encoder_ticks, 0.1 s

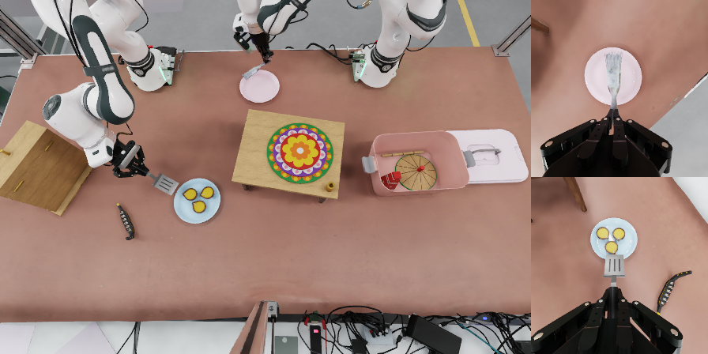R joints 58 7 -51 -139 40 148 -90, 513 -435 143, 13 27 -95, 90 -44 0, 20. L joints -57 16 -33 -125 10 128 -42, -3 18 132, -1 16 -99, -83 -56 -8, 6. Camera 869 35 1046, -34 -2 -94, 0 100 -2
2707,2126,1468,462,2499,3737,1026,20,1395,2230,1667,624,2165,3500,1566,6

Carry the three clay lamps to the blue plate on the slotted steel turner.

2707,2126,1468,462,2499,3737,1026,0,1360,2274,1681,613,2223,3545,1487,0
